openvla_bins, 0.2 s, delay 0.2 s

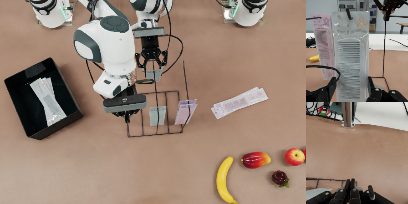R -90 58 799, 1 72 70, -98 14 -13, 5. L 2 -116 970, 11 99 -9, -99 10 -3, 60. Camera 1052, -1 -34 -94

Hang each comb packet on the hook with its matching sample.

128 128 128 128 128 128 0 129 139 125 119 130 128 145
